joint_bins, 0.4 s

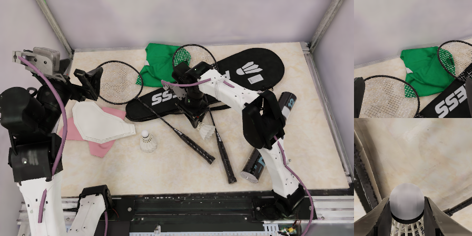R joints 40 129 114 -71 -7 -4, 307 -18 76, -5 13 -99, 70 -70 -13, 24. L joints 8 44 75 -25 25 0, 256 271 471, 96 -29 8, -28 -96 -3, 86. Camera -158 20 953, 48 3 -88, 0 -100 -4

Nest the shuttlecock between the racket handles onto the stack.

127 66 46 208 118 128 54 128 128 128 128 128 128 254
